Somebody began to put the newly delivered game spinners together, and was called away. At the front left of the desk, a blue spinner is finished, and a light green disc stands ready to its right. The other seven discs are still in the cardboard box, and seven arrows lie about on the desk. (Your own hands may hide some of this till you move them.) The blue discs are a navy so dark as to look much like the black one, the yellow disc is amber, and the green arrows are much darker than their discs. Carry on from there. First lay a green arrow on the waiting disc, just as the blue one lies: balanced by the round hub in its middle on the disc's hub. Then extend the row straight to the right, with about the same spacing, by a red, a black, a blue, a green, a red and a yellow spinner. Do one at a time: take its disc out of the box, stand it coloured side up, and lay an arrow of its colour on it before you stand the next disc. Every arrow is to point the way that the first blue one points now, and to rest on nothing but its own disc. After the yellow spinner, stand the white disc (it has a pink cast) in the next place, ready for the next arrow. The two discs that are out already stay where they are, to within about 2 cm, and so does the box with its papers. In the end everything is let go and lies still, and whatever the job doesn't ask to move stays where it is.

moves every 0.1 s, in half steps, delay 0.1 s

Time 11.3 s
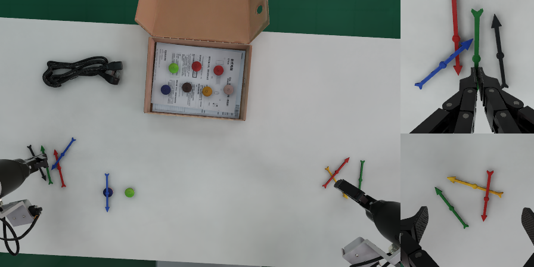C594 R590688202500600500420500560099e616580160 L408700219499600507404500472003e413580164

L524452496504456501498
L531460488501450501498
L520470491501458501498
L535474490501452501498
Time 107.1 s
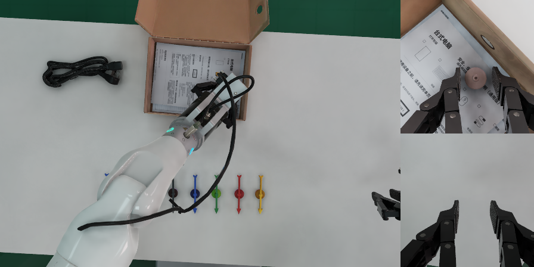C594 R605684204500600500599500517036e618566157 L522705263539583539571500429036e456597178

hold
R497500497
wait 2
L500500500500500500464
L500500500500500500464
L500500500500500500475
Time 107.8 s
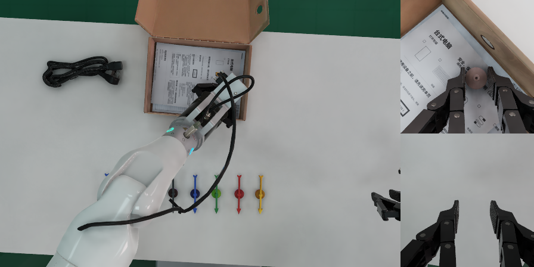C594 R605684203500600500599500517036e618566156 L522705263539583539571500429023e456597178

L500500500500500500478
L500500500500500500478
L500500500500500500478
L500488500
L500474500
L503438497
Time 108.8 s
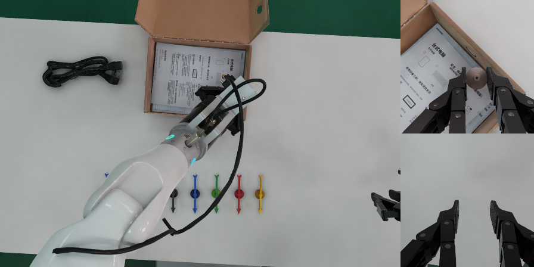C594 R605684203500600500599500517036e618566156 L526684257541584536566499425023e449582179

L547422409503530500490
L551464393501534501490
L558488389500534500490
L561520383500534500490
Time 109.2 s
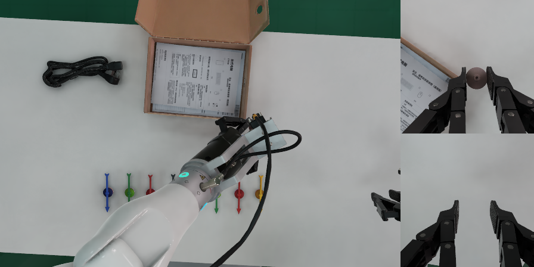C594 R605684203500600500599500517036e618566156 L535675239548583528550501413023e444572178

L560538388500534500490
L557558388500534500490
L558568389500532500490
L554582393499530499490
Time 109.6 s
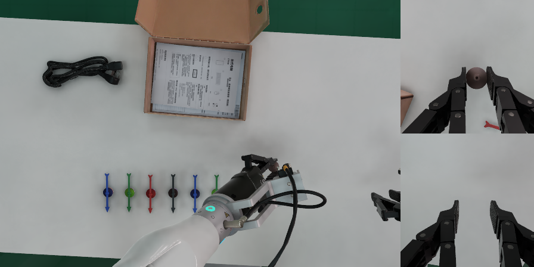C594 R605684203500600500599500517036e618566156 L548685214553583515526501403023e446577178

L551590402497528500490
L538586425497520500490
L531574443499516501490
L518556467500508500490
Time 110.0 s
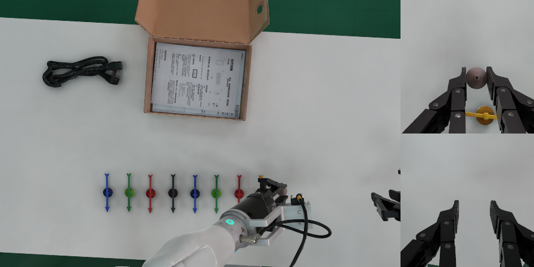C594 R605684203500600500599500517036e618566156 L556701200555583507511501401023e450587179

L513542479
L506526491499502499490
L503516494
L503506497
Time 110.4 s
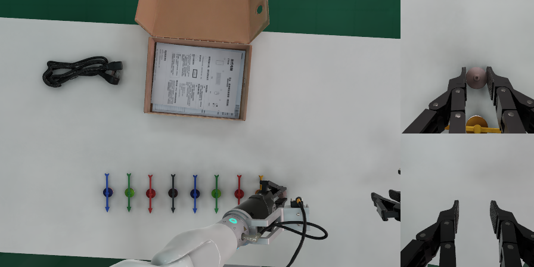C594 R605684203500600500599500517036e618566156 L557707197555583506509501400023e452593179

hold
hold
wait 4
L501500499500500500514
L501500499500500500514
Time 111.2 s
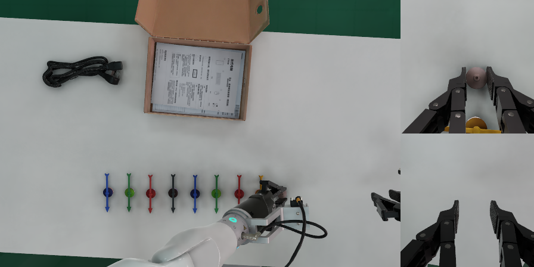C594 R605684203500600500599500517036e618566156 L557707197555583505509500400023e452593178

L500500500500500500512
L500498500500500500505
L499490499
L497482500500500503500
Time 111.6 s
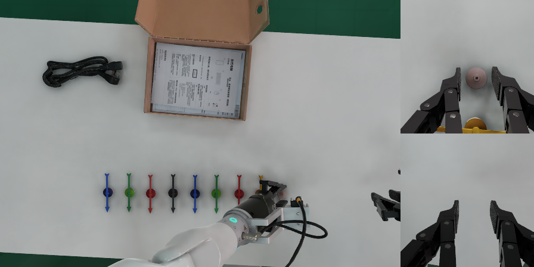C594 R605684203500600500599500517036e618566156 L558706197556583505509500400035e453591179

L492462503500500508500
L489446503502502513500
L487432502502502518500
L483426503500502523500
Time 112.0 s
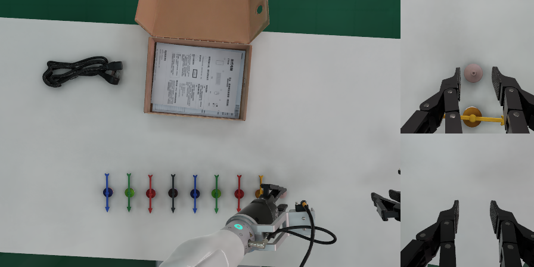C594 R605684203500600500599500517036e618566156 L554698196548588504509500400036e457582179

L484434502499502521500
L487446502500500520500
L490468499500500514500
L497476500500502508500
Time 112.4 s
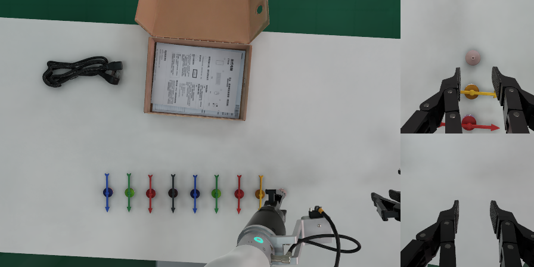C594 R605684203500600500599500517036e618566156 L552687197536593504509501400036e465570179

L496490499
L500494500
hold
hold
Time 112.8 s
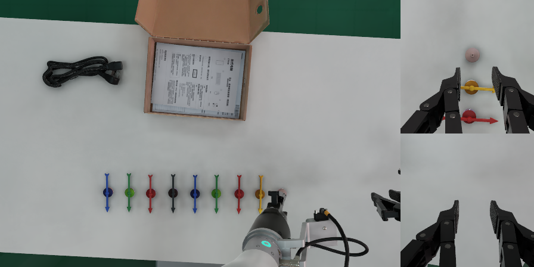C594 R605684203500600500599500517036e618566156 L551686197534594503509500400036e467568178

hold
hold
hold
hold
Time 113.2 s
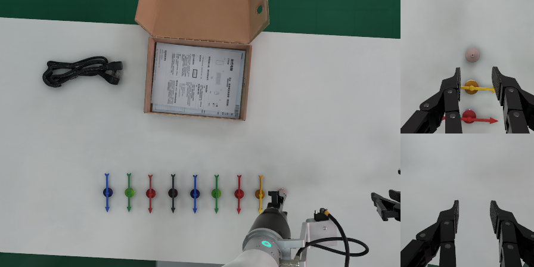C594 R605684203500600500599500517036e618566156 L551686197534594503509500400036e467568178

hold
hold
hold
hold
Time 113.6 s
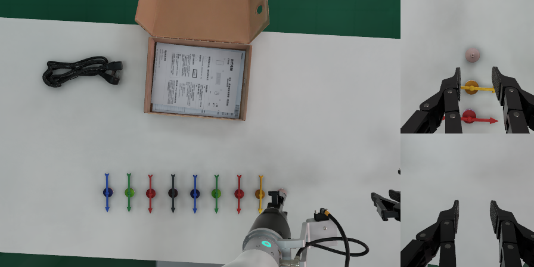C594 R605684203500600500599500517036e618566156 L551686197534594503509500400036e467568178

hold
hold
hold
hold
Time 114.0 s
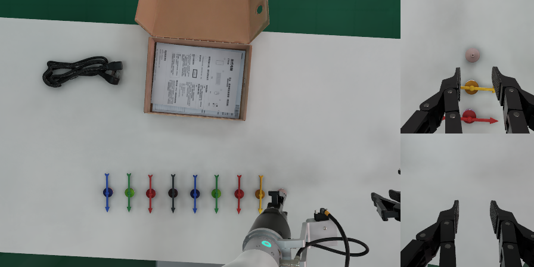C594 R605684203500600500599500517036e618566156 L551686197534594503509500400036e467568178

done
